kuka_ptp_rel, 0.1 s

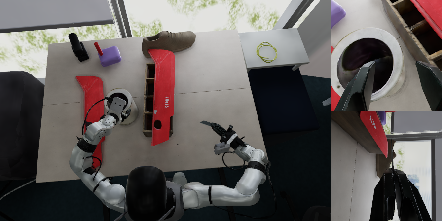R joints -24 -116 52 15 -4 -66 -34, 270 -253 217, 74 63 -22, 23 7 97, 2. L joints -82 65 -39 0 -94 69 21, 383 129 192, 71 -29 -64, -47 -87 -13, 49. Camera 47 -48 1059, 34 -1 -94, -5 -100 -1

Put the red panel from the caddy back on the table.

R: GRIP(0.0)
L: PTP_REL {A1 6.69, A2 -1.75, A3 1.87, A4 -8.21, A5 -1.94, A6 -8.52, A7 8.72}
L: GRIP(38.1)
